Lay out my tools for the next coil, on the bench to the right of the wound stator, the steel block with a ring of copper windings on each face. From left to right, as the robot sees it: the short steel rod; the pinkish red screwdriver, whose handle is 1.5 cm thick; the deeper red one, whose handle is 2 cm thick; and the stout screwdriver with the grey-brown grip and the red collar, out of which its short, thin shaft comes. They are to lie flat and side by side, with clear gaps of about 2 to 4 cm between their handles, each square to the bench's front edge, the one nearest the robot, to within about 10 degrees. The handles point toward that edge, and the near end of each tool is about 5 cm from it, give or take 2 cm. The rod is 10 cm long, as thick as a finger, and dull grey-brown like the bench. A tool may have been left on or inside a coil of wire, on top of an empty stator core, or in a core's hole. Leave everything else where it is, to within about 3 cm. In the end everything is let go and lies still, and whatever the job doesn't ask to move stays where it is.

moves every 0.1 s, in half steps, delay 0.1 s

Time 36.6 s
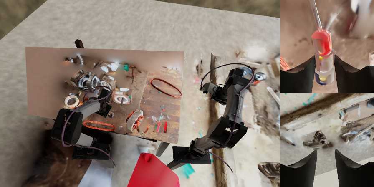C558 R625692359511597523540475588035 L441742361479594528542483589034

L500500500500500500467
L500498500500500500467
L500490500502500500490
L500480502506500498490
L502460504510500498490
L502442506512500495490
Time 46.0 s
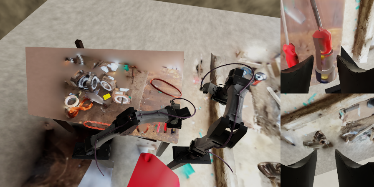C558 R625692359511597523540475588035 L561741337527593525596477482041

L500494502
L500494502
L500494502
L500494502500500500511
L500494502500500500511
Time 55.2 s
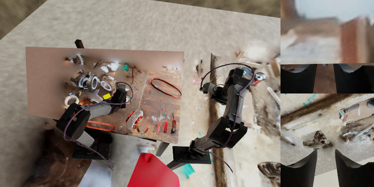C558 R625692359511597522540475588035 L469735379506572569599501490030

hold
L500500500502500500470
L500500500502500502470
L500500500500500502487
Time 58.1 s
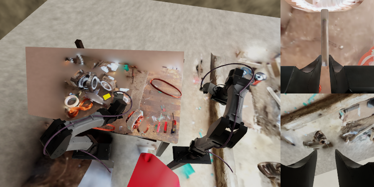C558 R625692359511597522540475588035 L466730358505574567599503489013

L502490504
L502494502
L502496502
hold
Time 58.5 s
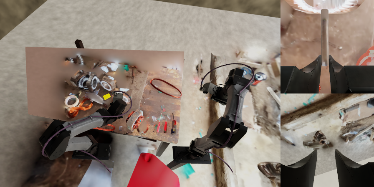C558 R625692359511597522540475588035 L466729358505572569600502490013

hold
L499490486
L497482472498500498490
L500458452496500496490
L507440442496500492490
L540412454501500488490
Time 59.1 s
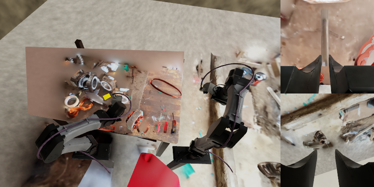C558 R625692359511597522540475588035 L464727350504576565599505488013

L571394471507498484490
L585410486507496486490
L586436494506494492490
L582456498504494496490
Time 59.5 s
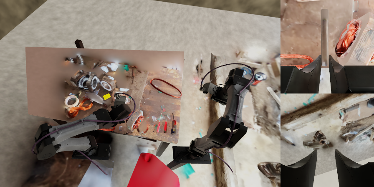C558 R625692359511597522540475588035 L474713343510575565599500484013

L556470501504494496490
L558476501506494496490
L568482499506496500490
L586486496
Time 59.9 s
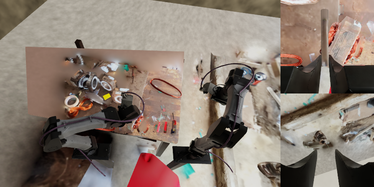C558 R625692359511597522540475588035 L485708342511574566599499484013

L562490499
L560496499504496498490
L568502499506498500490
L586508494
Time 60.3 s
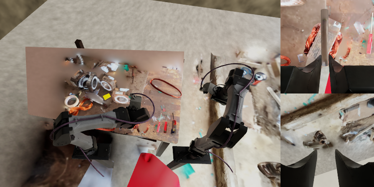C558 R625692359511597522540475588035 L496708340511573567599500484013

L562506497
L558516497504498500490
L562528497
L576542493
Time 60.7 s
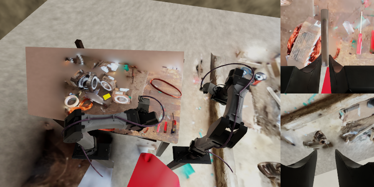C558 R625692359511597522540475588035 L506710339511573567598501483013

L554534496504500500490
L546540498
L546548498
L548570492
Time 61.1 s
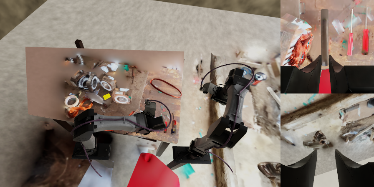C558 R625692359511597522540475588035 L515717337513572568598499482013

L532558493500498506490
L524558497
L524554501
L522562499
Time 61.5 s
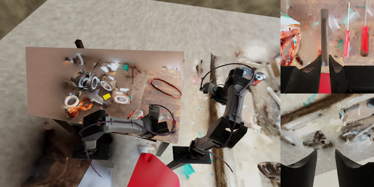C558 R625692359511597522540475588035 L520726335512572568598500482013

L510564498502500506490
L498552500502500508490
L490550500502500510490
L488546503502500508490
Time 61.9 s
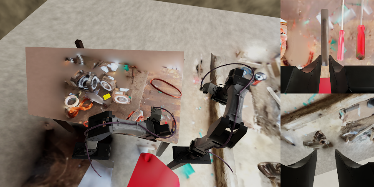C558 R625692359511597522540475588035 L524732335514572568598498482013

L488548503502500510490
L484546501500500510490
L486544501500500510490
L486542501500500510490
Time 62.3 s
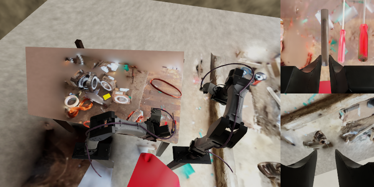C558 R625692359511597522540475588035 L524736335514572568598498482013

L488544501500500510490
L486542501500500510490
L486536501500500508490
L486530501500500508490
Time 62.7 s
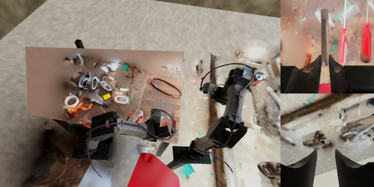C558 R625692359511597522540475588035 L524739335514572568598498482013

L486526501500500508490
L486526501500500508490
L486526501500500508490
L488524501500500508490
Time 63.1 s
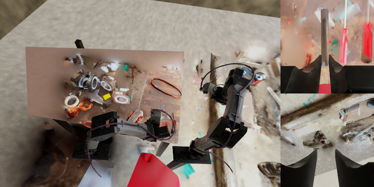C558 R625692359511597522540475588035 L524739335514572568598498482013

L488520503500500508490
L492512502
L496504502
hold
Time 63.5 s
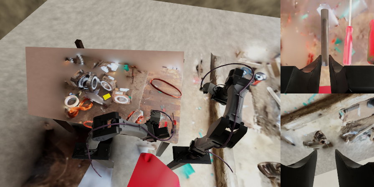C558 R625692359511597522540475588035 L523742335512573568598501482013

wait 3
L500500502502500500514
hold
hold
L500502498498500500491
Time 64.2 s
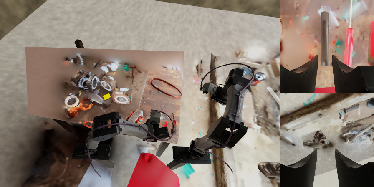C558 R625692359511597522540475588035 L523742336511571569598502483026

L500502496498500500491
L500502496498500500494
L500502496
L500502496
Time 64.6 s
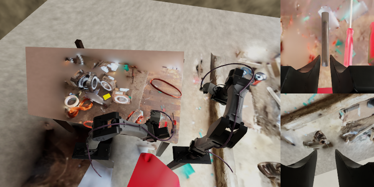C558 R625692359511597522540475588035 L523742336511571569598502483017

L500502496
L500502496498502500511
L500502496498500500511
L500502496498500500507
hold
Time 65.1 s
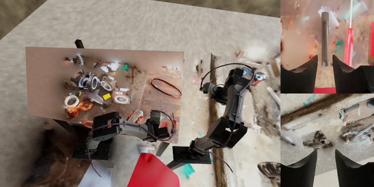C558 R625692359511597522540475588035 L523742336511571569598502483028

hold
hold
L504486500500500496500
L508472500500500492500
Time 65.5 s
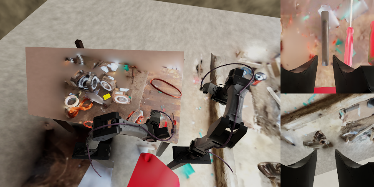C558 R625692359511597522540475588035 L522742335511572569598502482028

L512440501501500484500
L518410503503500474500
L514384501503500476510
L502378498503500484510
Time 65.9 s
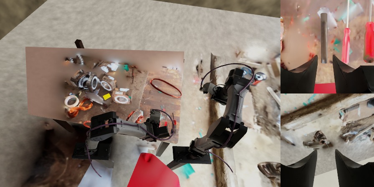C558 R625692359511597522540475588035 L523737335514571569598498482030

L480384491502500494505
L465380484502500494500
L451376478502498494500
L445374478502498494500
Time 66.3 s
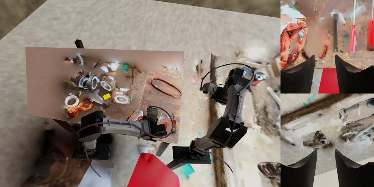C558 R625692359511597522540475588035 L514723332509573568598505481038

L473406489503498488500
L502438500505496484500
L512462503505496486500
L510470506504498490500
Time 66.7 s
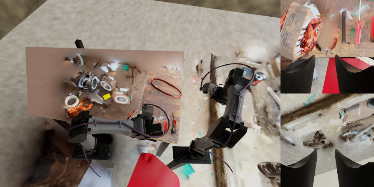C558 R625692359511597522540475588035 L508713329508574567598506481038

L512470507506498490500
L512470507506498490500
L508474508504498492500
L504480506504498494500
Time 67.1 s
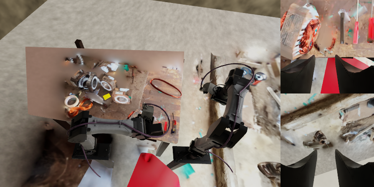C558 R625692359511597522540475588035 L509712329510573568598504482038

L500486504
L500490504
L500496502
hold
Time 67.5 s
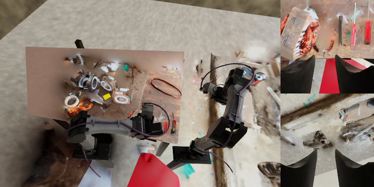C558 R625692359511597522540475588035 L509710330511572569598502482038

hold
hold
hold
hold
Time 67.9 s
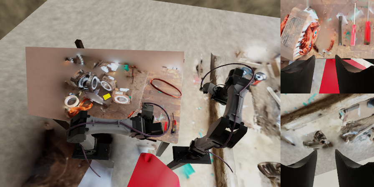C558 R625692359511597522540475588035 L509709330511572569598502482038

hold
hold
hold
hold
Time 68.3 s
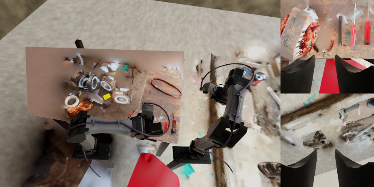C558 R625692359511597522540475588035 L509709330511572569598502482038

hold
hold
hold
hold
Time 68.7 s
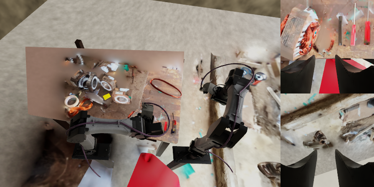C558 R625692359511597522540475588035 L509709330511572569598502482038

done
